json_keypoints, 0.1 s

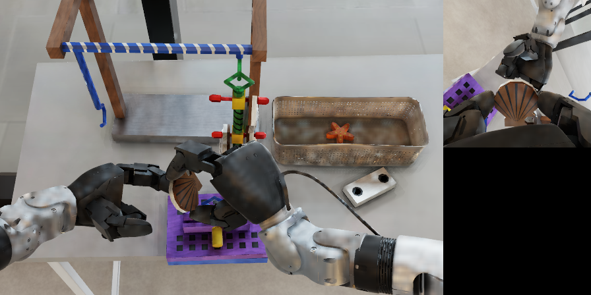R 288 77 154, 0 83 -56, 48 49 72, 46, tips -23 70 126, -21 125 118, -53 60 57. L 283 110 126, -29 -95 9, 88 -31 -37, 71, tips 7 41 129, 8 123 134, 42 40 58. Camera -3 -1 702, 55 5 -83, 6 -100 -2
{"right": {"points": [287.5, -22.4, 221.8, 272.0, 60.4, 130.1, 304.1, 93.0, 178.2], "thumb": [-22.6, 70.5, 125.6], "index": [-21.4, 125.3, 117.5], "middle": [-53.3, 59.9, 56.5]}, "left": {"points": [318.6, 223.9, 114.9, 323.1, 95.9, 108.7, 243.5, 123.6, 142.5], "thumb": [7.1, 41.0, 128.9], "index": [7.7, 123.2, 133.7], "middle": [42.3, 40.4, 58.5]}}

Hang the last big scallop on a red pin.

{"right": {"points": [287.5, -22.5, 221.8, 283.4, 71.6, 146.7, 293.0, 81.5, 161.2], "index": [-21.5, 125.6, 117.5], "middle": [-53.3, 59.9, 56.4]}, "left": {"points": [325.6, 220.8, 118.2, 336.7, 91.9, 114.0, 251.6, 119.9, 151.4], "thumb": [6.9, 41.6, 128.9], "index": [7.7, 122.9, 133.7]}}
